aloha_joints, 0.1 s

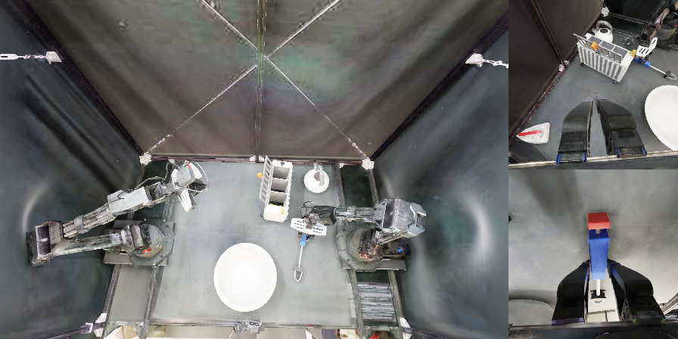R joints -21 0 50 22 45 65, 32 -219 17, -26 5 -96, -23 -97 1, 22. L joints 27 -41 38 6 39 -5, 159 186 322, 40 -72 -57, -88 -48 -1, 0. Camera -166 17 1135, 44 0 -90, 2 -100 1
[0.477, -0.723, 0.663, 0.101, 0.677, -0.084, 0.00, -0.372, 0.001, 0.879, 0.384, 0.777, 1.132, 0.29]

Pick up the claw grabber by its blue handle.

[0.477, -0.723, 0.663, 0.101, 0.677, -0.084, 0.00, -0.372, -0.082, 0.846, 0.345, 0.883, 1.189, 0.00]
